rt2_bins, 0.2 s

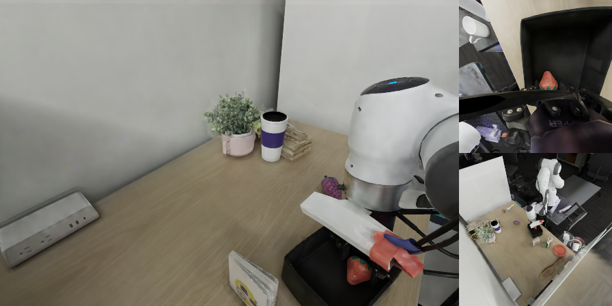R 469 158 34, -15 5 -99, 93 -33 -16, 58. Camera 499 498 458, 55 -64 -54, -77 -63 -3

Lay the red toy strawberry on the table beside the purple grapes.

0 128 129 128 128 128 128 98
